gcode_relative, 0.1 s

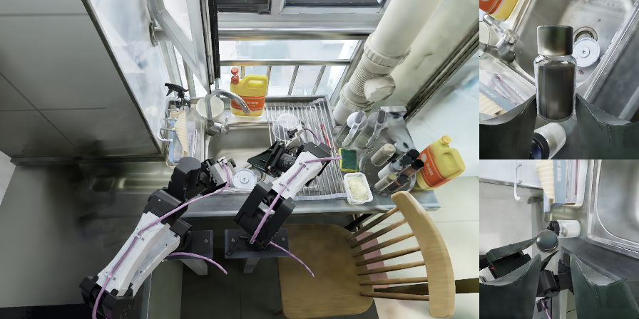R 211 -119 205, 59 74 -33, 6 -45 -89, 36. L 191 13 165, 64 -57 -52, -77 -49 -42, 44. Camera -193 -47 962, 48 -3 -88, -3 -100 2

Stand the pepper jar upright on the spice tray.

T1 G91 G1 X-0.4 Y2.8 Z-1.2 A-0.2 B-0.3 C0.0 S35.9
T2 G91 G1 X-0.2 Y-0.5 Z0.0 A0.0 B0.0 C0.0 S0.0
